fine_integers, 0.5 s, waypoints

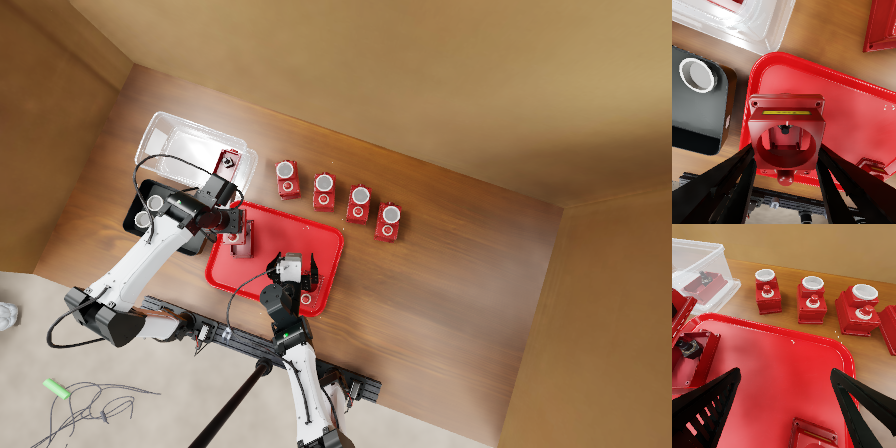R 318 -20 119, 78 24 -58, 30 -96 -1, 92. L 344 193 120, -1 0 -100, 34 -94 0, 56. Camera 365 -132 944, 10 4 -99, 34 -94 0
31770,-2002,11856,-26423,-3938,-13598,9243,34449,19283,12050,-30930,-5473,116,5625

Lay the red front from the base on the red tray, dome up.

42260,-17587,14023,-26595,-2868,-14444,9320,38363,1940,11259,-31316,-2345,-817,4536
